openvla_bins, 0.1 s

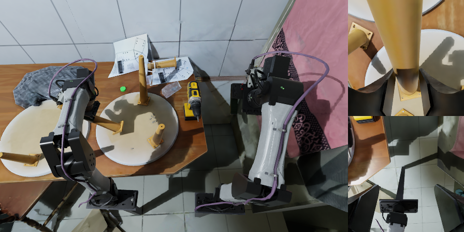R 255 -18 677, 0 1 100, 100 4 0, 87. L -371 4 835, -48 36 80, 15 -86 48, 37. Camera 891, 1 -51 -86

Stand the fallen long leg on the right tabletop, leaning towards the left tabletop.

128 128 128 128 128 128 255 134 125 128 129 117 138 0
